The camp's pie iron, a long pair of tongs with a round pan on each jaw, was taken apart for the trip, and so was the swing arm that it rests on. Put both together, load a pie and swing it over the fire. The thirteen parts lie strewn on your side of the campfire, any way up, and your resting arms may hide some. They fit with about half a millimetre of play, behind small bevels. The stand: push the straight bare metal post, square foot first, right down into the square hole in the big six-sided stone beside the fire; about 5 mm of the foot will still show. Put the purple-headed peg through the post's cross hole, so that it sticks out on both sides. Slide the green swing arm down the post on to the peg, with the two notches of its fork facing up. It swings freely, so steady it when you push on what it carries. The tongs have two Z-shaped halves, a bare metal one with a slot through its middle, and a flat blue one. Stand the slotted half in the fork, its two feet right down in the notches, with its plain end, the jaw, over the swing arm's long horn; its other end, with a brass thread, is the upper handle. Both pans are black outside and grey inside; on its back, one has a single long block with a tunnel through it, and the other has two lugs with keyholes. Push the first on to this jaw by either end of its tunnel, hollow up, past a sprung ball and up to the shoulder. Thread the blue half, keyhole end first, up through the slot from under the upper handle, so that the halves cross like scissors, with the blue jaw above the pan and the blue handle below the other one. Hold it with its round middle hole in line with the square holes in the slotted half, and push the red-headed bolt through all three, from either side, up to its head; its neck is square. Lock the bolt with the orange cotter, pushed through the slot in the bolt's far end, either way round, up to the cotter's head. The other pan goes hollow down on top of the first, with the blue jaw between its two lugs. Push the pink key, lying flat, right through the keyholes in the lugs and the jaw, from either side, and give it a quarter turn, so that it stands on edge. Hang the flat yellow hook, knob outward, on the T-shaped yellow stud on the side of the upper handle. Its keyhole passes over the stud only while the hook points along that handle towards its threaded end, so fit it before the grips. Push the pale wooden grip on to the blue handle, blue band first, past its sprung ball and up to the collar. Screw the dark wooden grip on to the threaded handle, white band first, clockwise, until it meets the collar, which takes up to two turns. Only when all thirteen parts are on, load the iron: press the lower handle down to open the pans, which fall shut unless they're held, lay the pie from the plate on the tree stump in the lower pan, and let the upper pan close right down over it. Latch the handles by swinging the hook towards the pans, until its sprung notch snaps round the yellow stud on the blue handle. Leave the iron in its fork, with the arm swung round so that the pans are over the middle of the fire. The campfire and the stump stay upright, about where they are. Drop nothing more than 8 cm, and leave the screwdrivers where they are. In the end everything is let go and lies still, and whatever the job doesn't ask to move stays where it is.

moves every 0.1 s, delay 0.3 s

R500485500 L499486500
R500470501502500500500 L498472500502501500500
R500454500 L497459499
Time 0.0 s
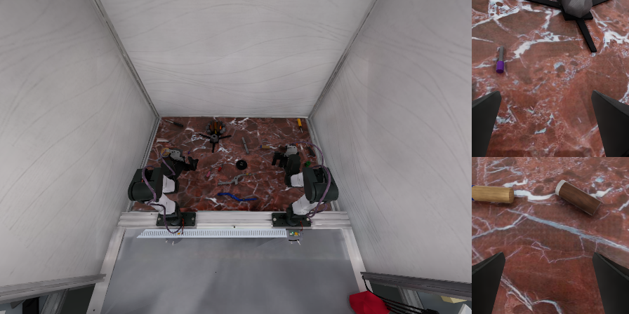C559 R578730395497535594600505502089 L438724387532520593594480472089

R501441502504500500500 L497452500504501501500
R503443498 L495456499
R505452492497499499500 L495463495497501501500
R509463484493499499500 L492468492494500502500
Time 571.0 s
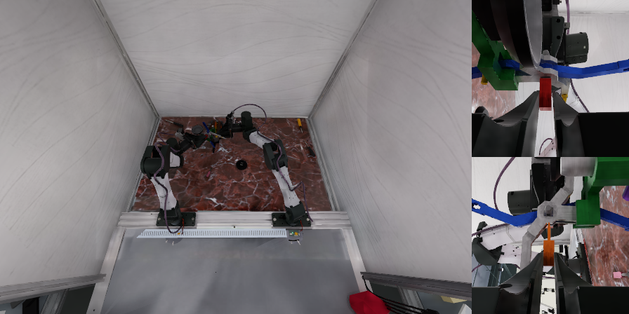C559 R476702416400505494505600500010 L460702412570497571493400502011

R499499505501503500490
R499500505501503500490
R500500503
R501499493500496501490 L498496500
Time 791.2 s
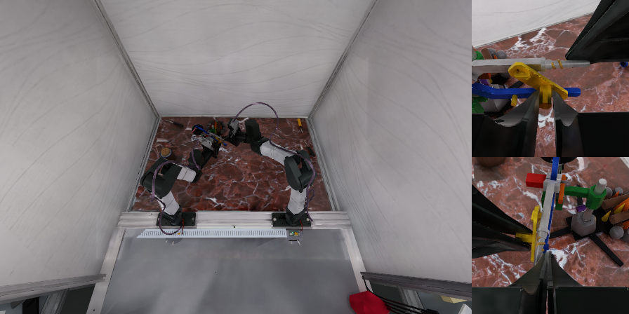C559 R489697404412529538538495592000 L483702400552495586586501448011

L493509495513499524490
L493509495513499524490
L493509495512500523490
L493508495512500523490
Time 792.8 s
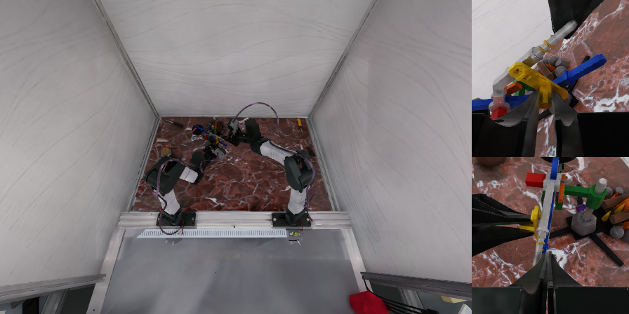C559 R489697404412529538538495592000 L479705402552497585565566463011

L502500498
L501500498
L501500498
L501500498
L501500498
L501500498
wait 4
L500500500500500500516
L499500502501499502516
L499500502501499502515
L498499502
L498500502500499501500
L498500501
hold
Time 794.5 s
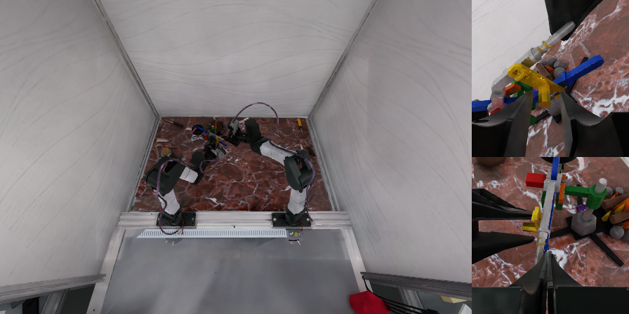C559 R489697404412529538538495592000 L480705402553497585565566462026

hold
L498500501
L498500501
L498500501
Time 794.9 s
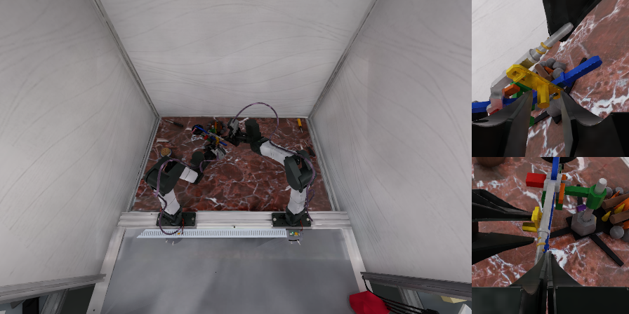C559 R489697404412529538538495592000 L480705402554497584564566462026

L497500501
L498499501
L498498501
L498498501
L498498501
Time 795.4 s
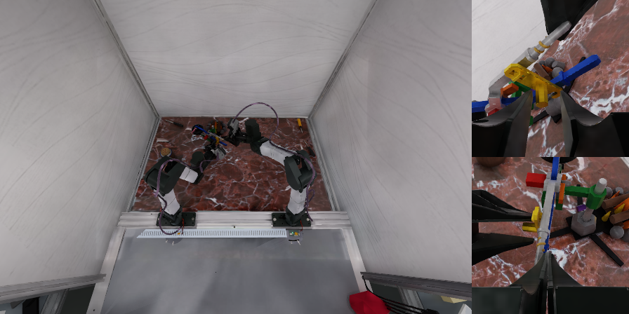C559 R489697404412529538538495592000 L480705402554498584564566461026

L499497501
L499497501
L500497500
L500497500
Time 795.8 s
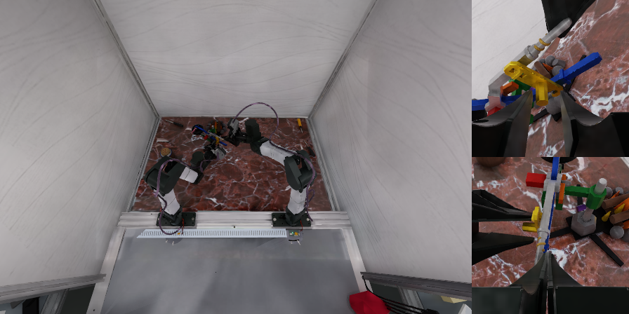C559 R489697404412529538538495592000 L480706402553498585564567462026

L500497500
L500497500
hold
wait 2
L496500492501501499500
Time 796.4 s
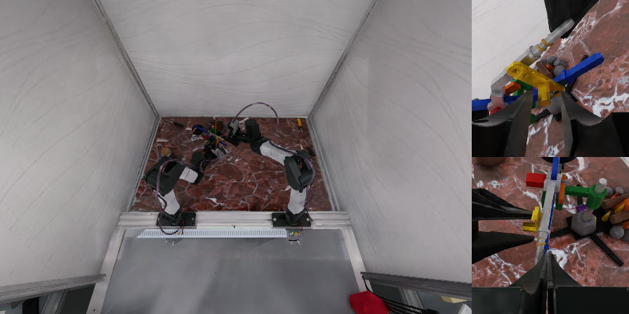C559 R489697404412529538538495592000 L480705402552498585564567462026

L491499484
L488500479501502498500
L488500477500502497500
L489499480501502497500
L490501482500501497500
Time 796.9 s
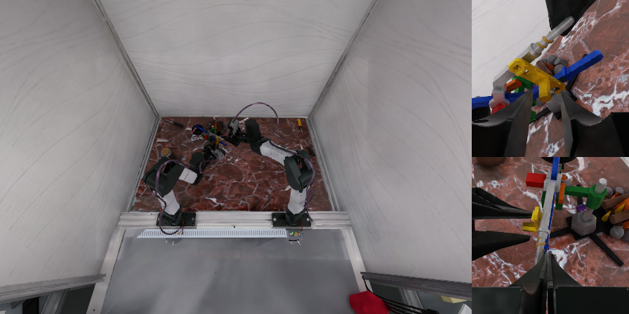C559 R489697404412529538538495592000 L478705399552498585564567462026

L492502486500501497500
L493502488500501497500
L493502490500501497500
L493502489
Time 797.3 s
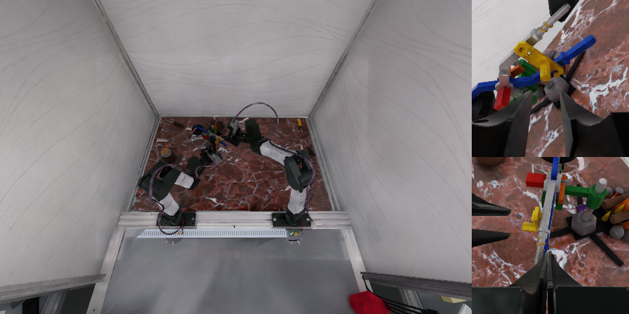C559 R489697404412529538538495592000 L475705394553497585564567463026

L493501489500501497500
L496501494499501498500
L499503500499500499500
L500504502
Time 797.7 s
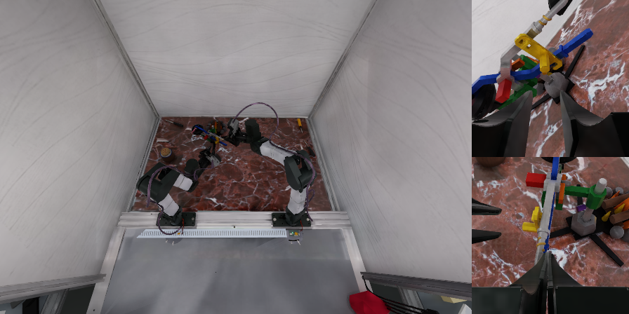C559 R489697404412529538538495592000 L474705391553496585564567463026

L500505502
L500505502
L501505502
L501505502
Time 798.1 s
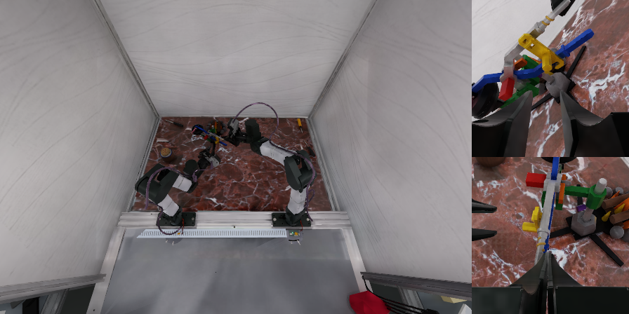C559 R489697404412529538538495592000 L474704391553496585565567463026

L501505502
L501505502
L500505502
L500504502
hold
hold
L500498500
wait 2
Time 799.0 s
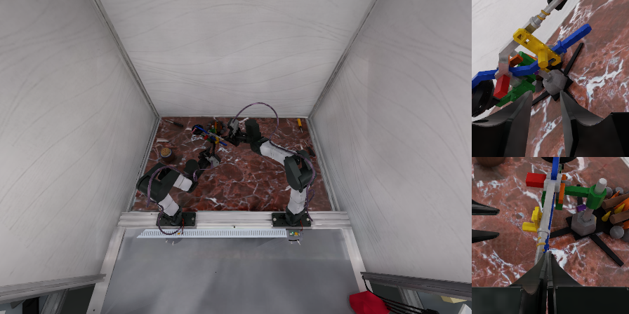C559 R489697404412529538538495592000 L473706391552497585565566462026

R512501500499499499540
R525502501499498498540
R532503501498497497540
R535504499498495497517
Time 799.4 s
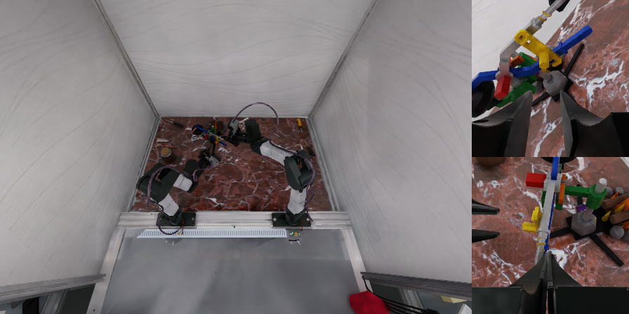C559 R489697404412529538538495592003 L474705391553497585565566462026

R538503496498494497512
R539502493499492498505
R542502496499491498500
R544502499500490498500
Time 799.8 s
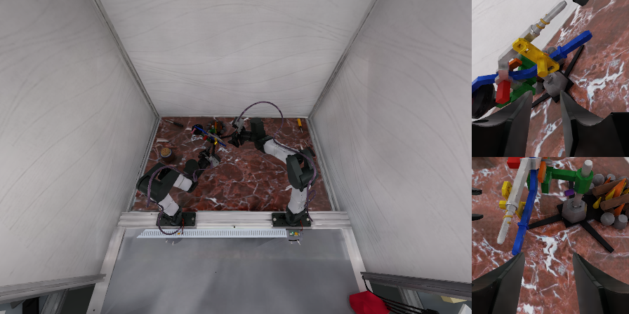C559 R498700407413532538538496592051 L474705391553496585565566463026

R540501500500490498500
R538501499500489498500
R537504499500488498500
R537512497498488498500
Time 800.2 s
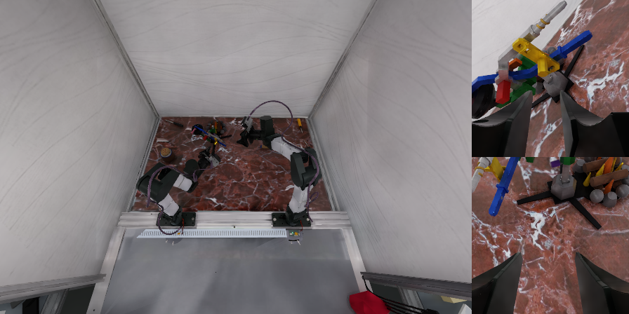C559 R511703410413536534536496593054 L474705391553496585565566463026

R540520496496488497500
R540522494495488497500
R531517491495489499500
R531514490495489500500
